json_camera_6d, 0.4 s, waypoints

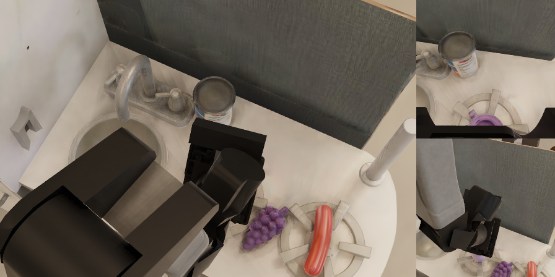R 20 73 854, 19 -39 90, 96 25 -10, 47. Camera 883, 0 -37 -93
{"arm": {"position": [0.020, 0.073, 0.854], "rotation": [0.192, -0.887, -0.420, 0.963, 0.253, -0.095], "gripper": 0.047}}

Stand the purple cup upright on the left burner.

{"arm": {"position": [0.021, 0.075, 0.863], "rotation": [0.187, -0.885, -0.427, 0.963, 0.252, -0.100], "gripper": 0.041}}
